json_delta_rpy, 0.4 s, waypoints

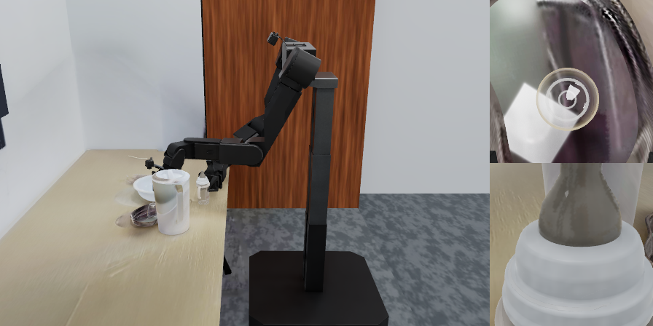R 492 150 62, 27 96 -5, 96 -27 0, 39. L 654 251 95, 40 31 -86, 61 -79 0, 65. Base. Camera 300 1982 846, 1 -94 -34, -100 -1 0

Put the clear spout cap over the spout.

{"right": {"position": {"x": -0.1, "y": 0.0, "z": 0.0}, "rotation": {"roll": -0.1, "pitch": 0.0, "yaw": 0.0}, "grip": 0.28}, "left": {"position": {"x": 25.4, "y": 25.9, "z": -60.8}, "rotation": {"roll": 1.4, "pitch": -0.1, "yaw": -0.3}, "grip": 0.64}}
